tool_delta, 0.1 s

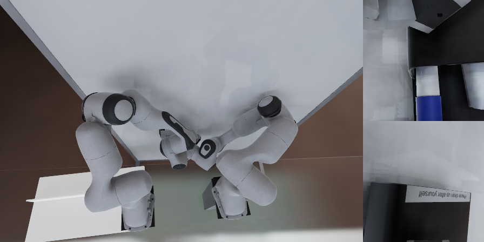R -52 1124 458, -74 9 67, -66 13 -74, 0. L -44 1050 496, -6 35 94, -100 -5 -4, 28. Camera 1289, -2 89 46, 100 2 0

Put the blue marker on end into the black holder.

R498493502500499500500 L499501500500500500505
